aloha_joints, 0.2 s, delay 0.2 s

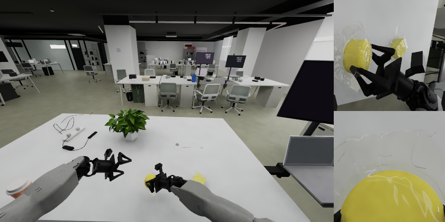R joints -36 -22 68 77 -62 -19 1, 611 150 115, 44 75 -50, 69 -63 -34, 71. L joints 13 60 -24 -98 139 44 -24, 586 280 278, 42 -72 -55, 19 -52 83, 89. Torso joints -210. Base. Camera 147 59 848, 89 0 -45, 0 -100 1
[0.225, 1.041, -0.412, -1.715, 2.429, 0.761, -0.416, 0.99, -0.631, -0.376, 1.180, 1.344, -1.078, -0.335, 0.025, 0.79, -0.210, 0.000, 0.000, 0.000]

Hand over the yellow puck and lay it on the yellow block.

[0.158, 0.832, -0.248, -1.722, 2.431, 0.782, -0.615, 1.00, -0.548, -0.404, 1.077, 1.291, -1.183, -0.195, 0.229, 0.33, -0.194, 0.000, 0.000, 0.000]
